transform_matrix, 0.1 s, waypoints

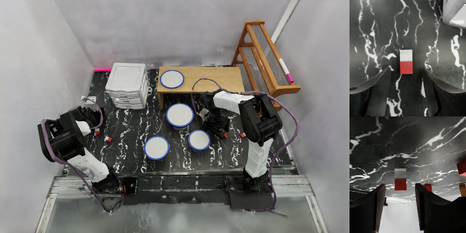R 252 -224 33, -16 -22 -96, 79 -61 1, 45. L 362 444 24, 81 1 -58, 1 -100 -1, 46. Camera -122 11 846, 51 2 -86, 0 -100 -2
right matrix: 0.588 0.793 -0.160 0.252 0.761 -0.610 -0.223 -0.224 -0.274 0.009 -0.962 0.033; gripper: 0.045
left matrix: 0.582 0.009 0.813 0.362 0.000 -1.000 0.011 0.444 0.813 -0.007 -0.582 0.024; gripper: 0.046

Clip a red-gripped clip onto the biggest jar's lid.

right matrix: 0.610 0.776 -0.163 0.249 0.748 -0.631 -0.207 -0.228 -0.263 0.004 -0.965 0.029; gripper: 0.046
left matrix: 0.586 0.025 0.810 0.368 0.008 -1.000 0.024 0.445 0.810 -0.008 -0.586 0.023
